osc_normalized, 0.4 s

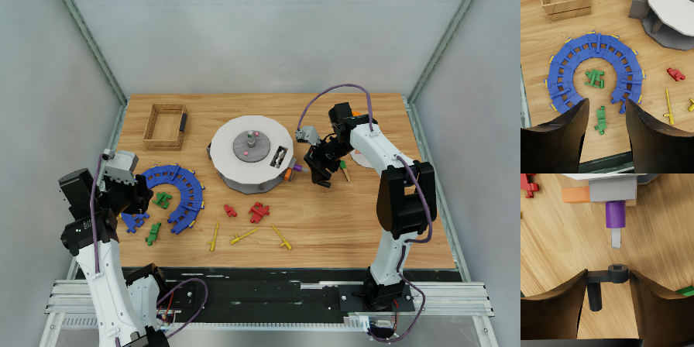R 352 -159 88, 2 52 -85, 90 -39 -21, 50. L 224 328 216, 82 -19 -54, -23 -97 -1, 43. Camera -142 -3 941, 50 2 -86, 2 -100 -2

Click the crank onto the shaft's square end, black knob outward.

[0.003, 0.037, -0.007, 0.013, -0.005, -0.001, 0.21, 0.000, 0.000, 0.000, 0.000, 0.000, 0.000, -0.01]
